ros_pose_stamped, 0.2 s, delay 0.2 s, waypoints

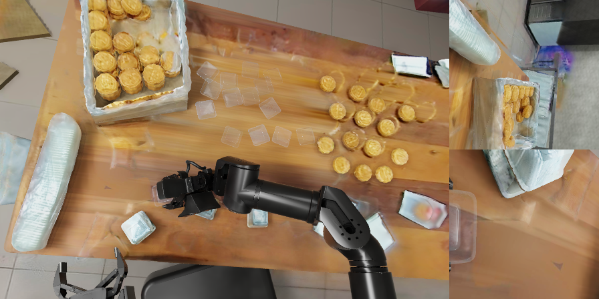R 527 30 20, 10 62 -78, 98 -17 -1, 63. L 463 227 232, 96 -15 -25, -15 -99 2, 105. Camera 481 37 948, 12 -25 -96, -37 -91 19
right_pose: {position: {x: 0.5272, y: 0.0305, z: 0.0200}, orientation: {x: -0.723, y: -0.606, z: -0.252, w: 0.215}}
right_gripper: {position: 0.0627}
left_pose: {position: {x: 0.4626, y: 0.2267, z: 0.2317}, orientation: {x: 0.789, y: -0.053, z: 0.610, w: 0.052}}
left_gripper: {position: 0.1046}

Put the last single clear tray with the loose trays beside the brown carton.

right_pose: {position: {x: 0.5445, y: 0.0089, z: 0.0945}, orientation: {x: -0.724, y: -0.604, z: -0.255, w: 0.213}}
right_gripper: {position: 0.0609}
